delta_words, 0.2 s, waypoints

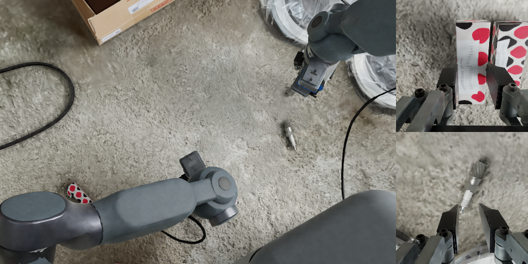R 259 1426 381, -1 100 0, -88 -1 47, 24. L 21 1437 91, -1 100 2, 87 0 49, 28. Camera 1476, 0 99 17, 100 0 0

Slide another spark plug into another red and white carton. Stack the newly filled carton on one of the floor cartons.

R right 1 away 1 cw 2 open 1 L down 17 near 1 tipaway 0 close 5
